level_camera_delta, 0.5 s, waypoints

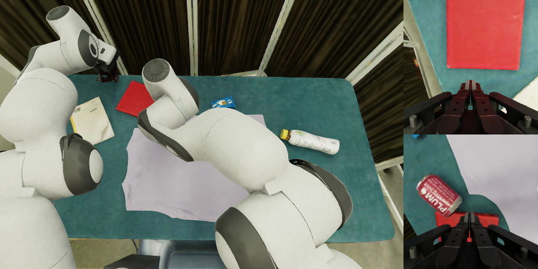R -120 764 427, -3 97 22, -36 20 -91, 1. L -361 764 567, 12 99 6, -33 10 -94, 1. Camera 868, 1 93 38, 100 -1 0

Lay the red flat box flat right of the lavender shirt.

R497529509500501497499 L495525501499501498499
